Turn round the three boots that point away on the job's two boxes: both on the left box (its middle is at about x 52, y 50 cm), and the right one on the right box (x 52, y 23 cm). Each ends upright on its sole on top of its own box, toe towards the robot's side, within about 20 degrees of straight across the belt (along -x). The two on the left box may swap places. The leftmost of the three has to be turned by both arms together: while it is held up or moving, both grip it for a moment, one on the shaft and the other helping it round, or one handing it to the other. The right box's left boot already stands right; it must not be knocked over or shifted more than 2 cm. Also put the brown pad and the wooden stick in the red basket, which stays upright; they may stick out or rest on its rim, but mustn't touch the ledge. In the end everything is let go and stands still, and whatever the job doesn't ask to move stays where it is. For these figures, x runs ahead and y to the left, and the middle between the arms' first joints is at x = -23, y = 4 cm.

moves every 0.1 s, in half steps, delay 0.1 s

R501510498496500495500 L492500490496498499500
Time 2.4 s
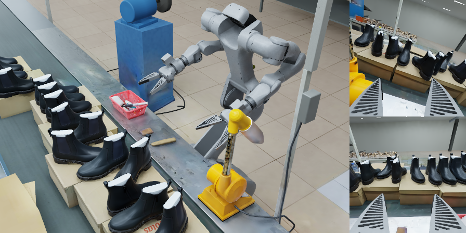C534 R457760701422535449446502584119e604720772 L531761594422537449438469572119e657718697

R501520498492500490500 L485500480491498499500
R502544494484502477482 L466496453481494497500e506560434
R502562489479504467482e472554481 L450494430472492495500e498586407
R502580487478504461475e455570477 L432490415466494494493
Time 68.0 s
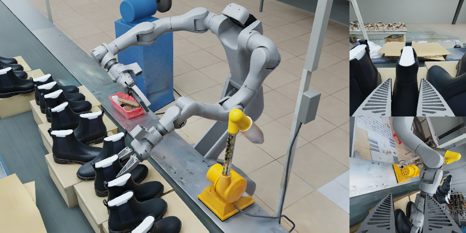C534 R468739621564552443511421440080e463702723 L434774556425549455449499586073e568751628

L506496506
L513492509
L529482517
L542472523e527512499
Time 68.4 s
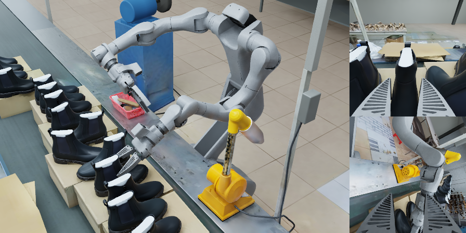C534 R468739621564552443511421440080e463702723 L435772558425549455449500586074e570752629

L555464530e533514501
L565462532
L565466536
L561470534
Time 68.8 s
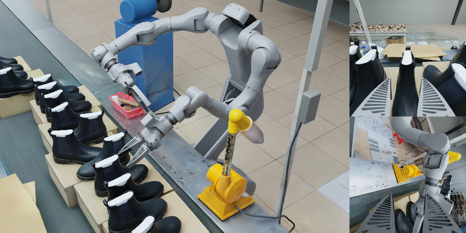C534 R468739621564552443511421440080e463702723 L446764564425549455449500586074e575754630

L561474531
L560478528
L557480533
L555478544e478504591
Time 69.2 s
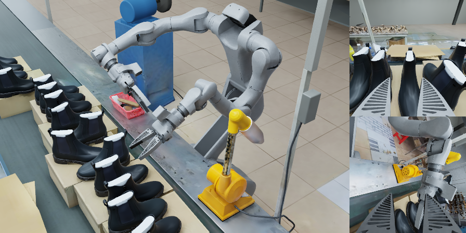C534 R468739621564552443511421440080e463702723 L457758568426548454448502585074e578757636

L558474546e488502579
L559474545e497502565
L543484533
L526490522
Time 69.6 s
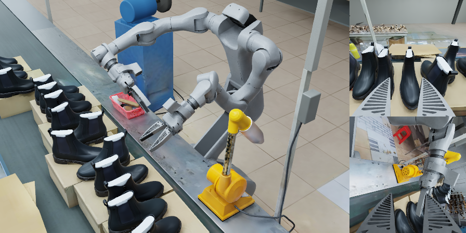C534 R468739621564552443511421440080e463702723 L468753575426549455449501586074e576757649

L515496510
L506500506
L503502502
hold
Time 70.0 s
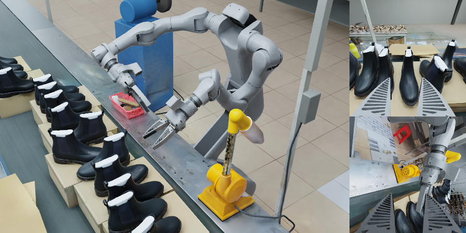C534 R468739621564552443511421440080e463702723 L470752577425549455449500586074e576757651

hold
hold
hold
hold
hold
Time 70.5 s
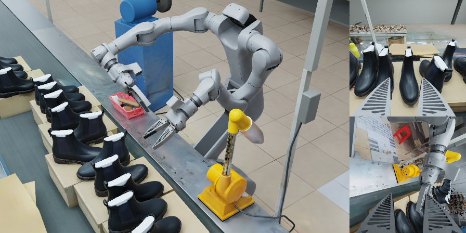C534 R468739621564552443511421440080e463702723 L470752577425549455449500586074e576757651

hold
hold
hold
hold
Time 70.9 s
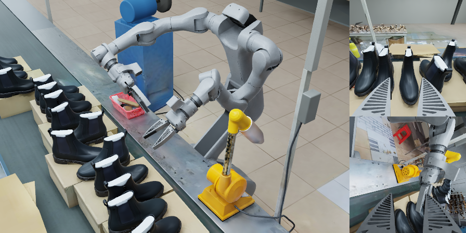C534 R468739621564552443511421440080e463702723 L470752577425549455449500586074e576757651

hold
hold
hold
hold
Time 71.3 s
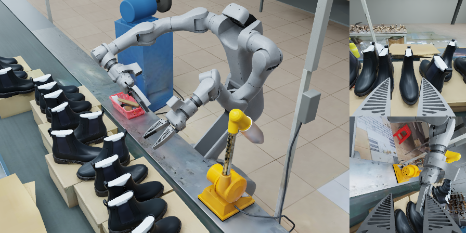C534 R468739621564552443511421440080e463702723 L470752577425549455449500586074e576757651

hold
hold
